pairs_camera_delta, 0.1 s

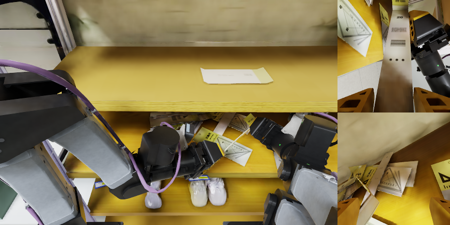R 296 48 590, 3 -36 93, 88 46 15, 67. L 124 114 516, 90 -6 43, 30 -62 -72, 35. Camera 526, -1 -76 -65

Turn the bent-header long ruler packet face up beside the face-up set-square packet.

R: position x=-32 y=+13 z=-1 rotation rx=-2.1 ry=-6.5 rz=+16.1 grip=+1 | L: position x=-24 y=-9 z=+5 rotation rx=-11.6 ry=-4.4 rz=-8.4 grip=-10
